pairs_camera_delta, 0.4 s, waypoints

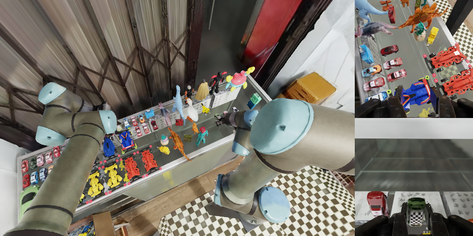R 250 9 983, -21 2 98, -91 37 -20, 29. L -283 48 791, 41 41 81, 8 87 -48, 44. Camera 897, 0 -48 -88

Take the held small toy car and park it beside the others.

R: position x=+0 y=+5 z=+10 rotation rx=+0.0 ry=+0.0 rz=-0.1 grip=-29 | L: position x=+0 y=+0 z=+0 grip=-1
